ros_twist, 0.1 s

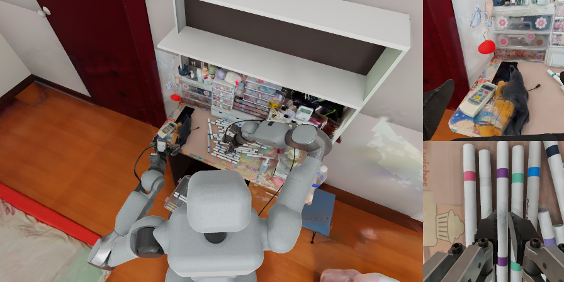R 552 -98 27, 15 31 -94, 90 -45 0, 15. L 545 220 212, 96 -12 -23, -12 -99 0, 100. Camera -182 31 1235, 56 -3 -83, -3 -100 2

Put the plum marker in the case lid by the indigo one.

right_twist: {linear: {x: 0.006, y: -0.001, z: -0.003}, angular: {x: 0.00, y: 0.00, z: 0.00}}
right_gripper: {position: 0.013}
left_twist: {linear: {x: 0.000, y: 0.000, z: 0.000}, angular: {x: 0.00, y: 0.00, z: 0.00}}
left_gripper: {position: 0.100}
